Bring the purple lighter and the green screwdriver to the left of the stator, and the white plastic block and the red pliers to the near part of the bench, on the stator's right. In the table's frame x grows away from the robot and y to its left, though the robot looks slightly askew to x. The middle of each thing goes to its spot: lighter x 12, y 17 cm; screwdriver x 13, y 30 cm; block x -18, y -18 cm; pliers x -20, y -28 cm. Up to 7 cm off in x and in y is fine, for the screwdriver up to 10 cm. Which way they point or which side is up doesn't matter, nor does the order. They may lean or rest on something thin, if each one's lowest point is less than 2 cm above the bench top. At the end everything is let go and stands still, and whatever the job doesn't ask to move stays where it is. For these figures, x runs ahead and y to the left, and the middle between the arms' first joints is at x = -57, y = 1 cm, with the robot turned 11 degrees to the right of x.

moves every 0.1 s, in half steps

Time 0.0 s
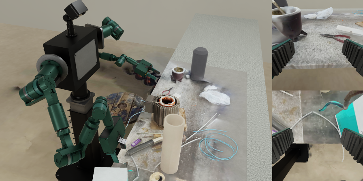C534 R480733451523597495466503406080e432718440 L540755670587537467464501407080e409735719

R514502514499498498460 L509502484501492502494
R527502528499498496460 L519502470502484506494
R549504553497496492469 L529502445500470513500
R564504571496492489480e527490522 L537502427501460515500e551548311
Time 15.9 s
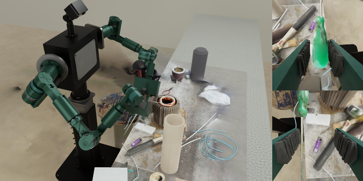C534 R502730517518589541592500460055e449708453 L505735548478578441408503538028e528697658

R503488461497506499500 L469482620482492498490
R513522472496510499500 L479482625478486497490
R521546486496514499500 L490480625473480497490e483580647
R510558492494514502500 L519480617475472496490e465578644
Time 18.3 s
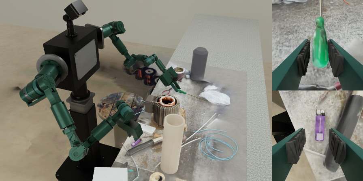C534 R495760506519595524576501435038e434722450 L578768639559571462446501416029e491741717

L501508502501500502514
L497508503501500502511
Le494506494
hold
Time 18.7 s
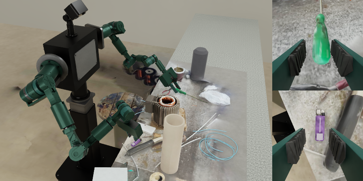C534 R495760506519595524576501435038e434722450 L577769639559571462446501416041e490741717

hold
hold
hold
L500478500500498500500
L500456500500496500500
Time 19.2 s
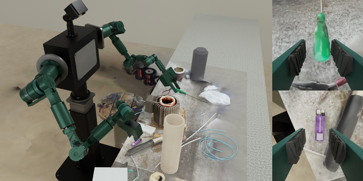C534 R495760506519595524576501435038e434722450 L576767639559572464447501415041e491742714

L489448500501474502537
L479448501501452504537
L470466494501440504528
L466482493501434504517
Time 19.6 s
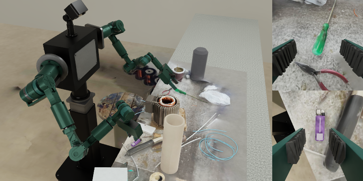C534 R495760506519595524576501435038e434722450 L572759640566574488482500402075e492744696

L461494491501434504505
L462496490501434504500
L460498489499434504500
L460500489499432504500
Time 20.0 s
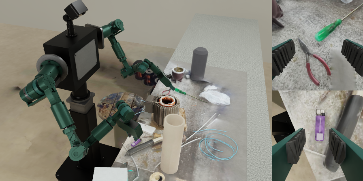C534 R495760506519595524576501435038e434722450 L564759639561576521532500405078e490742671

L462502490499436504500
L464500490497440503500
L469500492497450503500
L474500492499460503500
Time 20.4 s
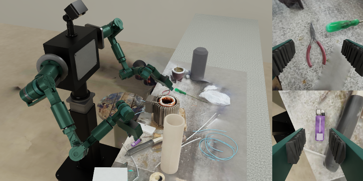C534 R495760506519595524576501435038e434722450 L557760637546578543568500427078e489736654

L481500494499472503500
L487500494499480503500
L493500498500490500500e514492497
Le511498507
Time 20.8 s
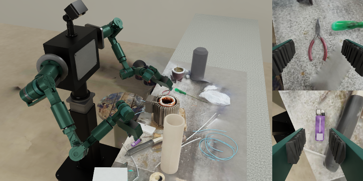C534 R495760506519595524576501435038e434722450 L554759636540578547577500436078e491733650

hold
hold
hold
R501518497497502499500 L500520500498498501500
R501536497 L503536503498496501500
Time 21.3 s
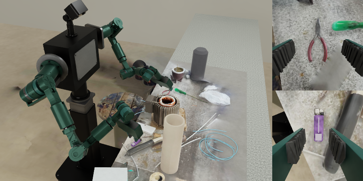C534 R495762506520595523575500434038e434723450 L555761637540579547577499437078e491734651

R499544498499502498500 L503544503
R502542499 L500544500
R500532500 L500532500e504506516
R498522501 L500522500e512502515
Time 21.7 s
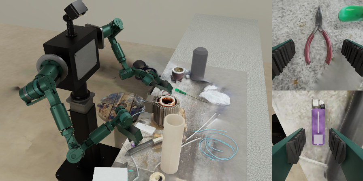C534 R495769506521595523574499433038e430726450 L555769637539579548578499437078e490736653

R498512501498500501462 L501512502500498500460
R500506500498500501462 L500506500500498500460
R500502500500500500471 L501502497500500500460
R500500500500500500477 L499502498500500500460
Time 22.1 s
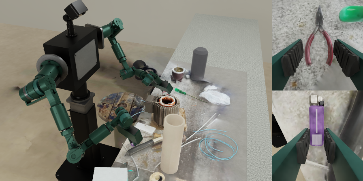C534 R495770506521595522574499433023e430727450 L555770637539578548579499438050e490735654

R500500500500500500478 L497504499499500503460
R500500500500500500478 L499496498498500501460
L499500498500502500460
hold
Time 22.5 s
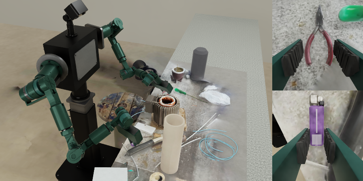C534 R495770506521595522574499433023e430727450 L555770637539579548578499438050e490736654

hold
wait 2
R500482500 L497480497500504500490
R500464500 L495460493499510498490
R501440496502496499490 L488446479500528494490
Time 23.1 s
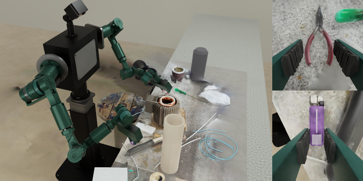C534 R495767506521595522574499433023e431725450 L554766636541579546576499434050e490736654

R501424491504490499490 L481440464498544490490
R507426478507482495490 L472442457498554490490
R510434464507474495490 L465446451497560491490e499516539
R513444453507470495490 L460448448496560489490e504514539
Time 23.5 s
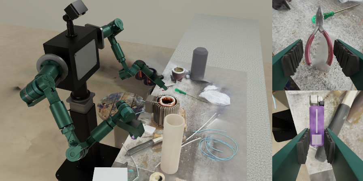C534 R496751500519594530585500447023e435717444 L548752625563575521539492408050e489739660

R514448450509470495490 L456450448496562489490
R513456453509474497490 L448450444495560493490
R513462459508476497490 L443448442495558493490
R510472469506482498490 L435450436495558493490
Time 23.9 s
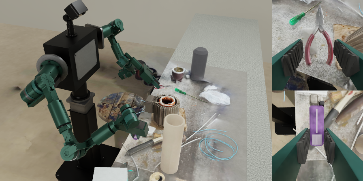C534 R499742491515591539593500464023e435710437 L536741613569571488494489401050e488740664

R507480478504488499490 L429452434498556494490
R502490489502494499490 L425458429499554496490
R501496497 L423460423499554496490
L422470420499552498490
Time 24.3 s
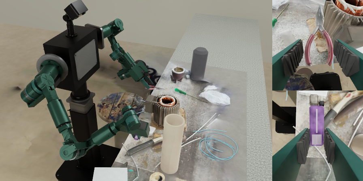C534 R500740489514591540595500468023e436708436 L522734600562570464459490409050e488739660

L421476416500552500490
L422488409502552499490
L425496404503550497490
L432510401506548498490
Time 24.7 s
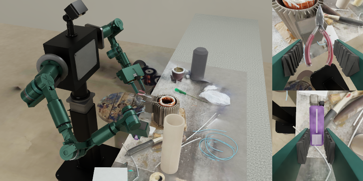C534 R500740489514591540595500468023e436708436 L504731578542570443425492434050e488736654

L437520397506548500490
L451532394506548500490
L461540393506546498490
L475550394506544498490
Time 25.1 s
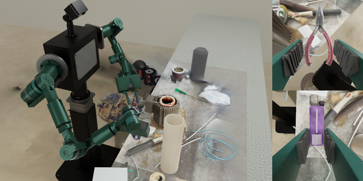C534 R500740489513591540595500468023e436708436 L493739555521573435406496465050e491732650

L485556395508544499490
L499562396508542499490e547454477
L508564397506540498490e546446468
L514566410506536498490
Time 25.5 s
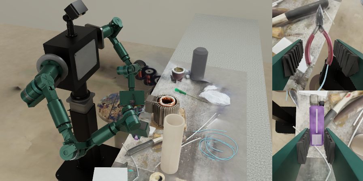C534 R500740489513591540595500468023e436708436 L494754534502577437400499496050e498724645

L518566421506532498490
L514560440504526499490
L513554453502518499490
L505544473500510500490e501478480
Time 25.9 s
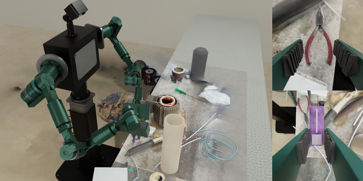C534 R500740489513591540595500468023e436708436 L497767522492579440401500514050e498717637

L502532487e506486494
L503518497500500500517
L502506499500500500517
L502500499500500500514
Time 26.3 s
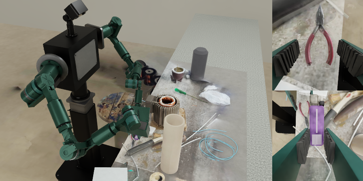C534 R500740489513591540595500468023e436708436 L497770521491579439401500514065e499715637

hold
hold
hold
L499476498
L497454499
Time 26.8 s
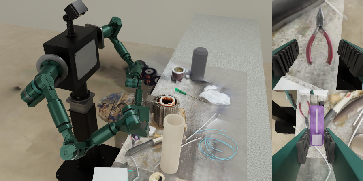C534 R500740489513591540595500468023e436708436 L497767521491579440401500514066e500714636

L495414498501502497500
L495386498502502495500
R502500523500498500490 L517378513499508496489
R506500545498496501490 L537384531496512499489e567442520
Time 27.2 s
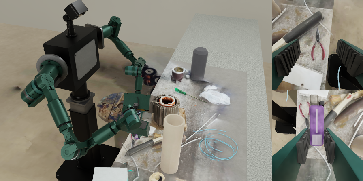C534 R500740492513591540595500469023e437709438 L498744523490579440402501519059e507705635

R509500573498492501490 L550414544494508502495e567458538
R514500591500492500490 L549440546494506502500
R514500593500492500490 L538468540497504503500
R512500585500492500490 L528478530
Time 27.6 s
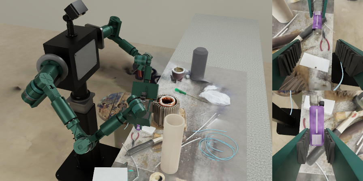C534 R502741510510591540597500475023e445710449 L508733531486577438402500522057e517701643

R508498563500494500490 L512490517
R507498544 L503496503
R504500522 L500500500
R500500506
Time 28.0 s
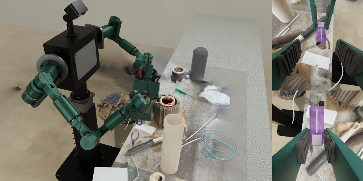C534 R503740518509591541597500477023e449710455 L508732532486577437402500522057e518700644

hold
hold
L497512491
L491524482
L487528477
